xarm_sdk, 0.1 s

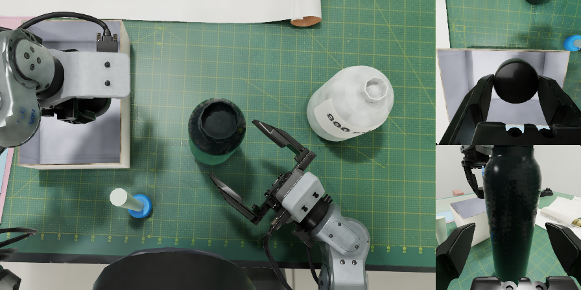R 208 -53 146, 62 79 0, 79 -62 -2, 82. L 274 138 143, 0 -28 -96, -100 -4 1, 47. Camera 149 2 784, 10 -4 -99, 3 -100 5
right.set_servo_cartesian([207.9, -53.4, 145.7, -98.7, -88.7, -29.3])
right.set_gripper_position(850)
left.set_servo_cartesian([273.6, 138.1, 143.5, 179.2, -16.0, -87.3])
left.set_gripper_position(493)

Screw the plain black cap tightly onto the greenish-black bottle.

right.set_servo_cartesian([211.5, -48.6, 142.9, -108.1, -88.6, -20.0])
left.set_servo_cartesian([273.6, 129.6, 152.3, 178.1, -16.2, -86.4])
left.set_gripper_position(35)
